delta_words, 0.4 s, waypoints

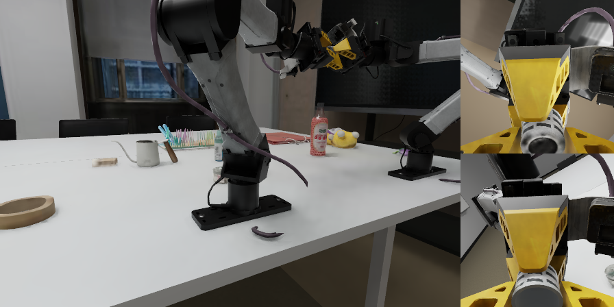R 279 -130 710, -89 1 -45, -40 46 79, 26. L 263 -134 703, 89 0 46, -20 -90 38, 26. Camera 219, 0 21 98, 100 0 0

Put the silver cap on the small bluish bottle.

R down 1 ccw 1 open 39 L close 11
